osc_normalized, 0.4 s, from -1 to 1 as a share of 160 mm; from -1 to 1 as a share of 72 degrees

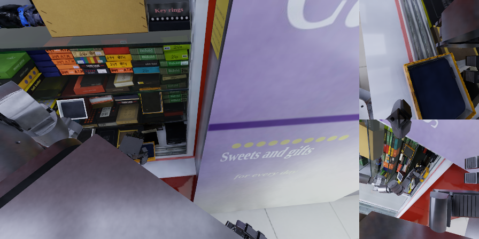R 231 -60 181, 25 96 14, 13 -18 98, 122, tips -60 -29 152, -101 -168 146, -76 -187 143, -6 -90 63. L 314 490 62, -3 -5 -100, 56 83 -6, 120, tips -60 51 145, -91 186 128, -69 212 123, -11 105 33. Base. Head 34 49. Camera 49 36 879, 54 37 -75, 57 -82 0

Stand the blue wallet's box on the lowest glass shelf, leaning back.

[0.000, 0.000, 0.000, 0.000, 0.000, 0.000, -1.00, 0.000, 0.000, 0.000, 0.000, 0.000, 0.000, 0.000, 0.000, 0.000, 0.000, 0.000, 0.000, 0.001, -0.017, -0.008, 0.034, 0.030, -0.001, -0.93, 0.000, 0.000, 0.000, 0.000, 0.000, 0.000, 0.000, 0.000, 0.000, 0.000, 0.000, 0.000, 0.000, 0.000, 0.000, 0.000, 0.000]
